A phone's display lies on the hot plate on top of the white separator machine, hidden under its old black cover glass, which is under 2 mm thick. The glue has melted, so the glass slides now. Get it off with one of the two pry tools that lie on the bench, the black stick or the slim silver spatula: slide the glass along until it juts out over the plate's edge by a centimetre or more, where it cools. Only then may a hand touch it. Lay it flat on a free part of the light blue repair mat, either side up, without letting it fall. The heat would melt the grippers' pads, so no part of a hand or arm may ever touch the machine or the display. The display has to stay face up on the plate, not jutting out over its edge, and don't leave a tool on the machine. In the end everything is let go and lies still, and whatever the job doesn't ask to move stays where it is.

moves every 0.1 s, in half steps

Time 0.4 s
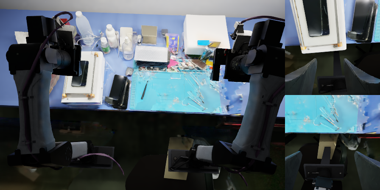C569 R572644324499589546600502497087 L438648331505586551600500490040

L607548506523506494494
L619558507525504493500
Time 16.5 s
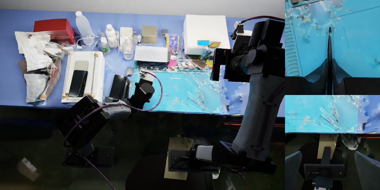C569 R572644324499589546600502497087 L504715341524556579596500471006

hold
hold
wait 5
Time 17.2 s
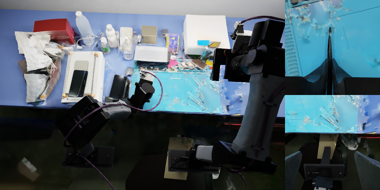C569 R572644324499589546600502497087 L504715341524556579596500471006

L503498500502502499521
L502500499500502500521
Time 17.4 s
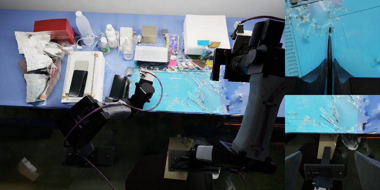C569 R572644324499589546600502497087 L504715341524556579596500471010

L500500500500502500516
hold
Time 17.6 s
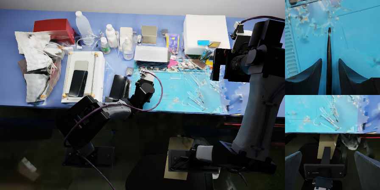C569 R572644324499589546600502497087 L504715341525556579595500470026

hold
hold
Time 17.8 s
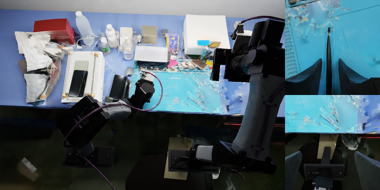C569 R572644324499589546600502497087 L504715341525556579595500470026

L500482500
L500466500
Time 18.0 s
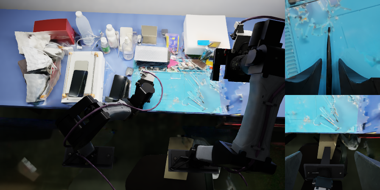C569 R572644324499589546600502497087 L504715341525557579595500470026

L493432498500498500540
L489396499502498496540
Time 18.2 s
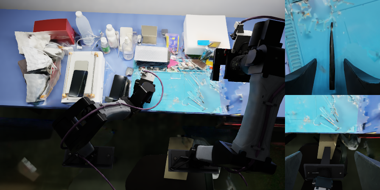C569 R572644324499589546600502497087 L502713339522561576595504470055

L470368501501494492537
L447362502497490490515
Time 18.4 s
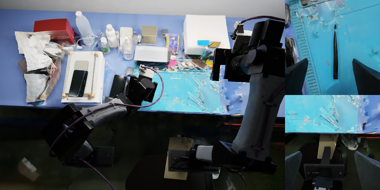C569 R572644324499589546600502497087 L499703338521563575595504470076

L425374496491486492508
L421382492488488492500
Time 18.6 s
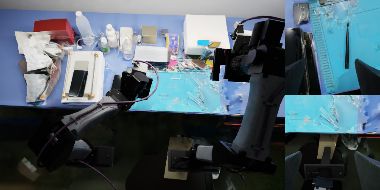C569 R572644324499589546600502497087 L491695337517567572597504474080

L422388489488488492500
L420390487488488492500
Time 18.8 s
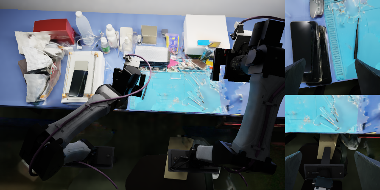C569 R572644324499589546600502497087 L484687335513571569598503478080

L412400484488488492500
L405410482487490493500
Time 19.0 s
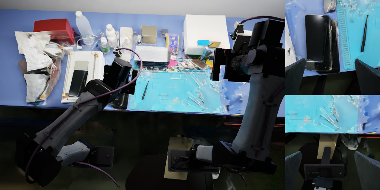C569 R572644324499589546600502497087 L475680334510575565599501483080

L397430478486492496500
L393444476486494496500
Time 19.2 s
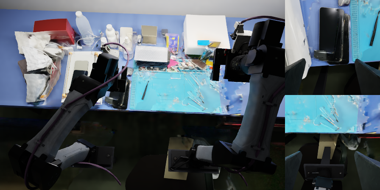C569 R572644324499589546600502497087 L465675332507579561599500488080

L389464471485496497500
L388476470486498499500
